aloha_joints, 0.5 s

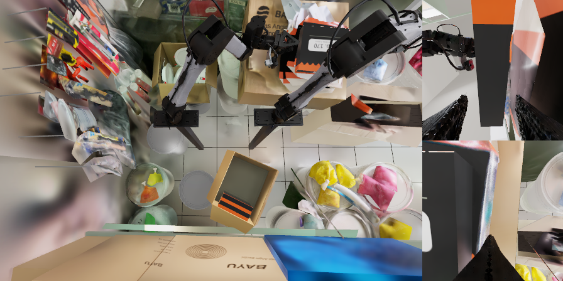R joints -62 106 81 -58 -27 -57, 241 -520 104, 46 12 -88, -3 -99 -15, 0. L joints -49 137 77 54 49 108, 280 -282 106, -14 -99 -6, 24 3 -97, 59. Camera -259 4 850, 18 7 -98, 1 -100 -7
[-0.848, 2.385, 1.337, 0.947, 0.848, 1.889, 0.63, -1.086, 1.857, 1.415, -1.011, -0.479, -1.002, 0.00]

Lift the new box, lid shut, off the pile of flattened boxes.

[-0.853, 2.394, 1.364, 0.937, 0.855, 1.884, 0.63, -0.992, 1.714, 1.220, -0.940, -0.463, -0.871, 0.00]
